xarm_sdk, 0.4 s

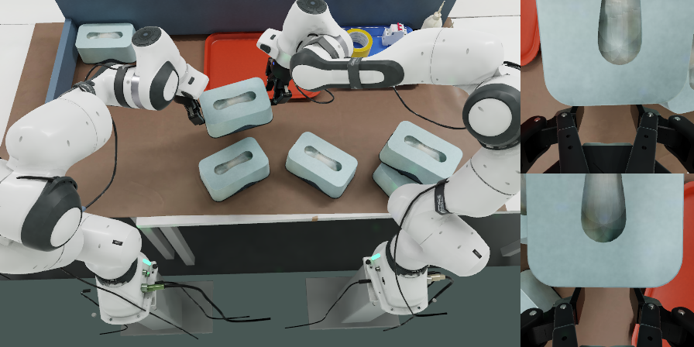R 446 -40 172, -2 25 -97, 97 26 5, 50. L 393 176 159, 5 -20 -98, -97 -26 1, 56. Camera -292 11 1175, 43 -1 -90, -2 -100 0
right.set_servo_cartesian([445.5, -40.1, 171.7, 177.3, -14.5, 105.7])
right.set_gripper_position(486)
left.set_servo_cartesian([393.3, 176.3, 159.3, 179.6, -11.9, -74.9])
left.set_gripper_position(540)

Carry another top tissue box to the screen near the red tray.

right.set_servo_cartesian([428.7, 25.3, 175.2, 179.2, -18.3, 102.8])
right.set_gripper_position(488)
left.set_servo_cartesian([404.5, 176.3, 173.4, 180.7, -16.1, -80.3])
left.set_gripper_position(543)
